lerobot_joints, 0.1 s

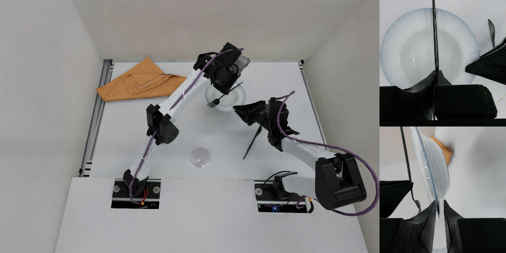R joints 16 69 26 24 -17 84, 325 -127 152, 79 53 -32, -27 -18 -95, 10. L joints -44 133 149 -70 4 0, 378 -80 201, 37 -45 -81, -72 -69 6, 5. Camera -173 49 929, 46 3 -89, 2 -100 -2
{"right_j1.pos": 15.5, "right_j2.pos": 69.2, "right_j3.pos": 26.3, "right_j4.pos": 24.0, "right_j5.pos": -17.5, "right_j6.pos": 83.7, "right_grip.pos": 11, "left_j1.pos": -43.9, "left_j2.pos": 133.4, "left_j3.pos": 149.1, "left_j4.pos": -69.5, "left_j5.pos": 3.6, "left_j6.pos": -0.3, "left_grip.pos": 6}

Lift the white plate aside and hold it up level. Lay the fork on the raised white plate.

{"right_j1.pos": 15.3, "right_j2.pos": 69.5, "right_j3.pos": 25.9, "right_j4.pos": 26.0, "right_j5.pos": -18.3, "right_j6.pos": 84.1, "right_grip.pos": 0, "left_j1.pos": -43.9, "left_j2.pos": 132.4, "left_j3.pos": 149.6, "left_j4.pos": -67.4, "left_j5.pos": 0.1, "left_j6.pos": -0.2, "left_grip.pos": 0}
